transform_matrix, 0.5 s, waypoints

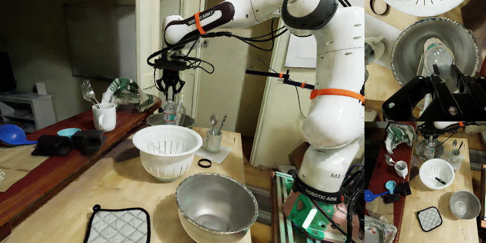R 609 -158 257, 0 -2 -100, 96 28 -1, 28. Camera 218 638 477, 35 -87 -35, -92 -40 6
matrix: -0.280 0.960 -0.004 0.609 0.960 0.279 -0.022 -0.158 -0.020 -0.010 -1.000 0.257; gripper: 0.028

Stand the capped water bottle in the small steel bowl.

matrix: -0.512 0.859 -0.005 0.564 0.859 0.512 -0.001 -0.098 0.002 -0.005 -1.000 0.405; gripper: 0.000
